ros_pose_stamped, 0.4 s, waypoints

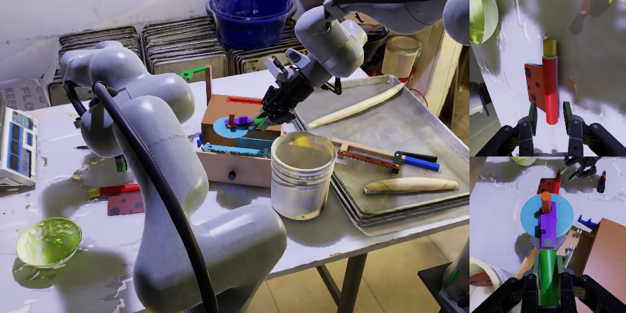R 528 36 191, -1 74 -67, 100 5 4, 25. L 602 423 66, -59 10 -80, 79 -13 -60, 42. Camera -482 407 966, 74 -22 -64, -29 -96 -1
right_pose: {position: {x: 0.5280, y: 0.0361, z: 0.1908}, orientation: {x: -0.626, y: -0.667, z: -0.292, w: 0.280}}
right_gripper: {position: 0.0250}
left_pose: {position: {x: 0.6018, y: 0.4226, z: 0.0657}, orientation: {x: -0.723, y: -0.615, z: 0.204, w: 0.241}}
left_gripper: {position: 0.0418}

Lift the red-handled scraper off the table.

right_pose: {position: {x: 0.5282, y: 0.0359, z: 0.1909}, orientation: {x: -0.625, y: -0.668, z: -0.291, w: 0.280}}
right_gripper: {position: 0.0004}
left_pose: {position: {x: 0.5681, y: 0.4294, z: 0.0232}, orientation: {x: -0.722, y: -0.616, z: 0.205, w: 0.239}}
left_gripper: {position: 0.0416}
